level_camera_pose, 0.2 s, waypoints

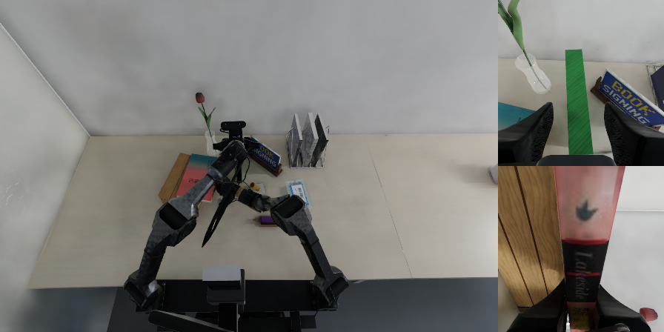R -150 942 520, -86 5 50, -3 -100 4, 17. L -38 798 600, -2 71 70, 100 0 4, 55. Camera 1043, 1 85 53, 100 -1 0
R462735380414505550497400504017 L491699400498571570600500504055

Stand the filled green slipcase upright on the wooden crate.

R462729380413499549501400500000 L490699400497571570600500504056
